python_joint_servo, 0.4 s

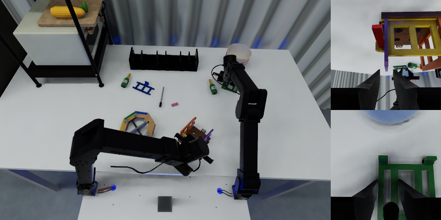R joints 0 148 127 -41 13 21, 607 -346 17, 49 -22 -84, -41 -91 0, 31. L joints -79 105 71 -12 -31 153, 167 -140 116, 58 -49 -65, 65 76 0, 21. Camera -171 4 853, 56 1 -83, 2 -100 1
right.servo_j([0.006, 2.575, 2.220, -0.710, 0.223, 0.368])
right.gripper.move(0.031)
left.servo_j([-1.380, 1.827, 1.240, -0.213, -0.544, 2.669])
left.gripper.move(0.021)

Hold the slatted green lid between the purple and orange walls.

right.servo_j([0.032, 2.486, 2.256, -0.795, 0.211, 0.462])
right.gripper.move(0.000)
left.servo_j([-1.316, 1.796, 1.274, -0.174, -0.499, 2.228])
